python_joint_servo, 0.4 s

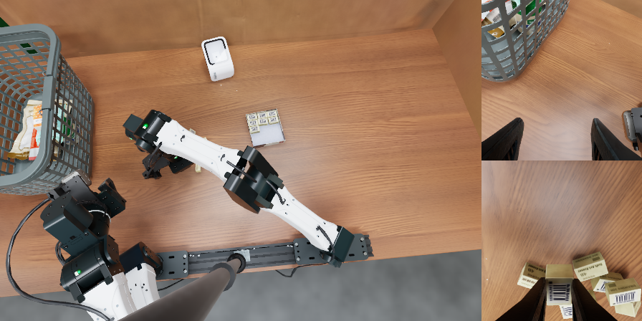R joints 56 150 141 -84 5 -58, 295 147 54, 8 -7 -99, 91 42 4, 19. L joints 29 24 29 -43 7 -7, 193 326 184, 75 26 -60, 43 -89 16, 51. Camera 20 -10 824, 32 -2 -95, -9 -100 -1
right.servo_j([0.975, 2.618, 2.462, -1.472, 0.096, -1.018])
right.gripper.move(0.019)
left.servo_j([0.505, 0.415, 0.502, -0.757, 0.120, -0.116])
left.gripper.move(0.051)

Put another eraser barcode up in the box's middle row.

right.servo_j([0.862, 2.444, 2.147, -1.362, 0.100, -1.076])
right.gripper.move(0.012)
left.servo_j([0.415, 0.528, 0.550, -0.797, 0.144, -0.387])
left.gripper.move(0.052)
